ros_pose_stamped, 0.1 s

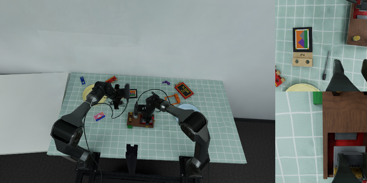R 261 -23 64, -2 12 -99, 100 -4 -3, 26. L 315 125 183, 22 -33 -92, -97 -7 -21, 36. Camera -141 30 1025, 53 1 -85, 6 -100 3
right_pose: {position: {x: 0.2608, y: -0.0232, z: 0.0637}, orientation: {x: -0.720, y: -0.691, z: -0.033, w: 0.050}}
right_gripper: {position: 0.0259}
left_pose: {position: {x: 0.3146, y: 0.1251, z: 0.1833}, orientation: {x: 0.702, y: -0.682, z: 0.200, w: 0.042}}
left_gripper: {position: 0.0358}

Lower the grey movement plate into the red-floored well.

right_pose: {position: {x: 0.2616, y: -0.0242, z: 0.0598}, orientation: {x: -0.715, y: -0.697, z: -0.039, w: 0.045}}
right_gripper: {position: 0.0143}
left_pose: {position: {x: 0.3144, y: 0.1250, z: 0.1832}, orientation: {x: 0.702, y: -0.682, z: 0.201, w: 0.042}}
left_gripper: {position: 0.0352}
